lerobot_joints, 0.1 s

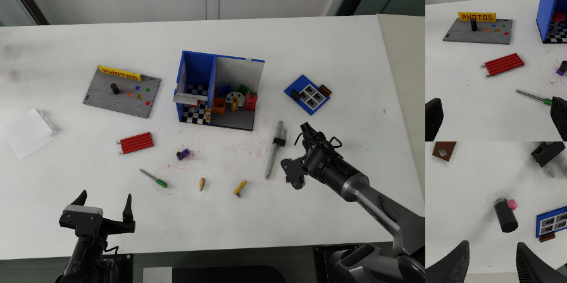R joints 29 83 -43 -38 48 -61, 283 -255 114, 40 -30 -86, 86 45 24, 43. L joints -5 3 0 -6 29 5, 167 279 141, 88 -7 -46, -11 -99 -6, 100. Camera 4 38 957, 35 -2 -94, -3 -100 1
{"right_j1.pos": 29.3, "right_j2.pos": 83.0, "right_j3.pos": -42.7, "right_j4.pos": -38.0, "right_j5.pos": 47.8, "right_j6.pos": -61.0, "right_grip.pos": 43, "left_j1.pos": -5.3, "left_j2.pos": 2.5, "left_j3.pos": 0.1, "left_j4.pos": -5.8, "left_j5.pos": 29.2, "left_j6.pos": 5.3, "left_grip.pos": 100}

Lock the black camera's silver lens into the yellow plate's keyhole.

{"right_j1.pos": 30.7, "right_j2.pos": 88.7, "right_j3.pos": -46.3, "right_j4.pos": -40.9, "right_j5.pos": 50.5, "right_j6.pos": -66.0, "right_grip.pos": 43, "left_j1.pos": -5.3, "left_j2.pos": 2.5, "left_j3.pos": 0.1, "left_j4.pos": -5.8, "left_j5.pos": 29.2, "left_j6.pos": 5.3, "left_grip.pos": 100}
